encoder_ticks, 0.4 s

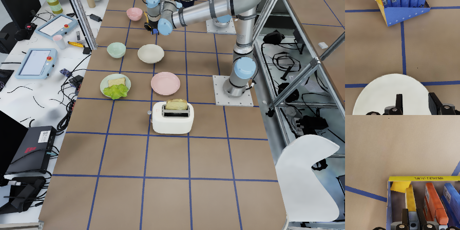R joints 77 -82 129 -151 -82 -213, 512 -313 79, 25 9 -96, -36 93 0, 12. L joints -100 -107 -99 -60 68 79, 544 35 181, 0 -39 -92, -100 0 0, 36. Camera 456 1138 999, -4 -49 -87, -100 -1 5
2928,1118,3518,329,1119,-370,12,906,836,921,1365,2820,2945,36

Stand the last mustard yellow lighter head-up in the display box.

2930,1124,3523,317,1118,-369,27,906,836,921,1365,2820,2945,37
